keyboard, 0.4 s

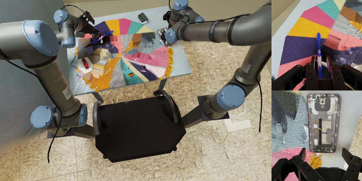R 233 954 725, 0 100 0, 93 0 36, 88. L -276 928 767, 48 82 32, 56 0 -83, 31. Camera 990, -1 94 34, 100 1 0

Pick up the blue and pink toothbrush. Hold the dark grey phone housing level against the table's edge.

R> d1 f15 s1 L> f18 q1 x1
